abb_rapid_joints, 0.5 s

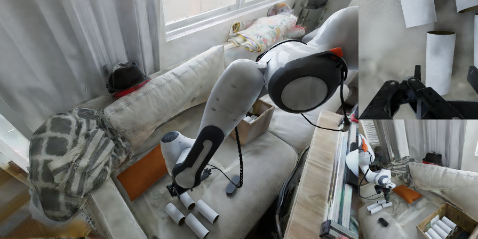R joints 21 84 6 -77 4 150 38, 501 287 253, -22 8 -97, 35 94 0, 66. Camera 275 543 1071, 47 -54 -70, -79 -61 -6
MoveAbsJ [20.6,83.8,6.3,-76.8,4.4,150.4,37.8], vmax, fine, tool0;
g_MoveTo 65.5;

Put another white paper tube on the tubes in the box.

MoveAbsJ [20.6,84.7,6.2,-75.3,3.2,150.0,38.5], vmax, fine, tool0;
g_MoveTo 65.9;
